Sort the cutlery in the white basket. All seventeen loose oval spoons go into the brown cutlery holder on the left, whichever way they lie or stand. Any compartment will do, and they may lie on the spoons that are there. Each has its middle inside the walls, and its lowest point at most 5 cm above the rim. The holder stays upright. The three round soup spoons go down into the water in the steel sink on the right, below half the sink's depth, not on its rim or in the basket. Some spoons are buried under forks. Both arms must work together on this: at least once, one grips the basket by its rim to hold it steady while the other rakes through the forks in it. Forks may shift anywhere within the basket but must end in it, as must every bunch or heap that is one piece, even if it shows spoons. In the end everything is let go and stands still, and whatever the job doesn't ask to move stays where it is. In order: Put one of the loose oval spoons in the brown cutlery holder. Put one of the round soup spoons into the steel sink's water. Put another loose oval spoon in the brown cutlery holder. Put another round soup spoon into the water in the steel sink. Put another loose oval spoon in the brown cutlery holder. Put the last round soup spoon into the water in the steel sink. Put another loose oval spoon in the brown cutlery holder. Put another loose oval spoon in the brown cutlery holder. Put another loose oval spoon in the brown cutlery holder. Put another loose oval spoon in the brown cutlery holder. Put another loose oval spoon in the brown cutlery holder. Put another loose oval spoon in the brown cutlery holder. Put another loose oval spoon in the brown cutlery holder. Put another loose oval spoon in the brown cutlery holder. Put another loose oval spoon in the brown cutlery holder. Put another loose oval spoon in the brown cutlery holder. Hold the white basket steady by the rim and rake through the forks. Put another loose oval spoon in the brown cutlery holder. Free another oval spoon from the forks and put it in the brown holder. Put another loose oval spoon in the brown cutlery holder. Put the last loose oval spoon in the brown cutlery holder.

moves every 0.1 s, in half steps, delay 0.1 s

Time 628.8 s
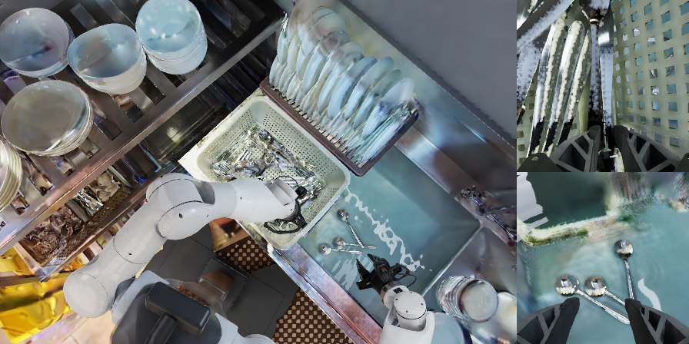C578 R587799241476581554591500540041e560712151 L530795279531595492565472429013e457678272

L497510495499500502487
L499508491
L499508489
L499508489
L498508489
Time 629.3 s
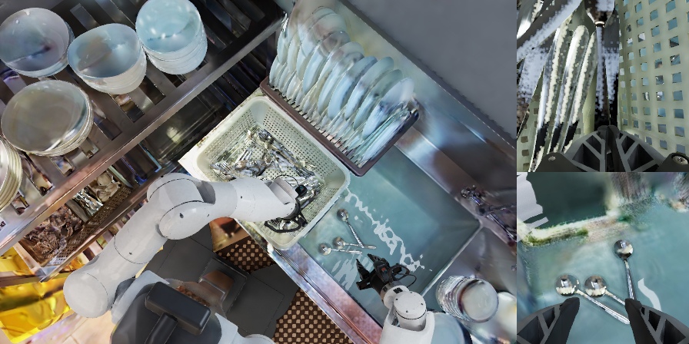C578 R587799241476581554591500540041e560712151 L530796280531595493566473429000e457678272

L498508489
L498508489
L498508489
L498508489
L498508489
L498508489
L498508489
L498508489
L498508489
L498508489
L498508489
L498508489
L498508489
L498508489497502501514
L498508489497502501512
L497508491499502502509
L497508491
L497508491
L497508491
L488484492
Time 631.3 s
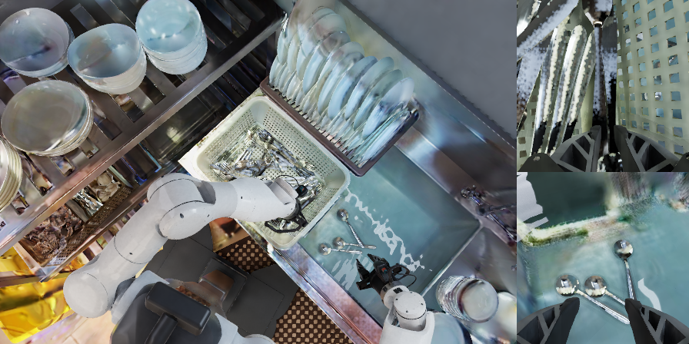C578 R587799241476581554591500540041e560712151 L530796280531595492565473429011e456677272

L481460494
L480444504500500500514
L479444506501498498514
L478446501500500500522
L478446501500500500515
